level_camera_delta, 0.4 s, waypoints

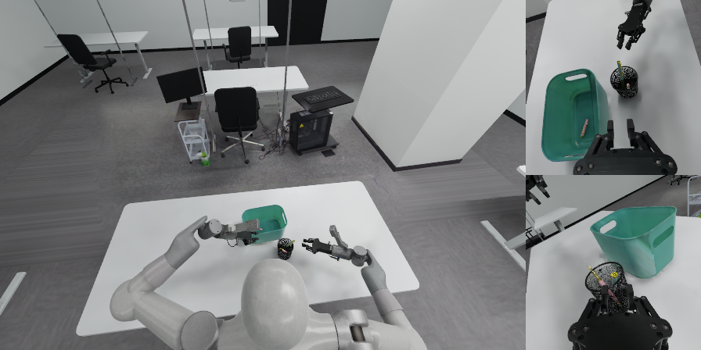R 210 1067 495, -92 17 35, 39 30 87, 26. L -47 923 464, 66 70 25, 14 21 -97, 19. Camera 1202, -1 73 68, 100 1 0

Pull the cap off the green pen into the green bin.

R443518516499499500501 L500500500500500500501
